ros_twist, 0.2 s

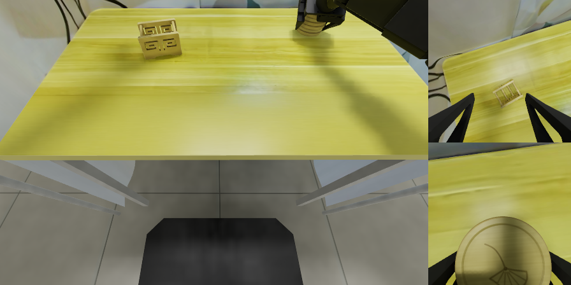R 810 -280 16, 46 -7 -89, -13 -99 0, 76. L 756 188 259, 47 -9 -88, -29 -96 -5, 79. Base. Camera 217 25 310, 49 0 -87, 0 -100 0

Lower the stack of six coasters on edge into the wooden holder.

right_twist: {linear: {x: -0.026, y: -0.003, z: 0.035}, angular: {x: 0.00, y: 0.07, z: 0.27}}
right_gripper: {position: 0.063}
left_twist: {linear: {x: 0.023, y: -0.089, z: -0.018}, angular: {x: 0.19, y: -0.51, z: -0.48}}
left_gripper: {position: 0.080}
cmd_vel: {linear: {x: 0.000, y: 0.000}, angular: {z: 0.00}}
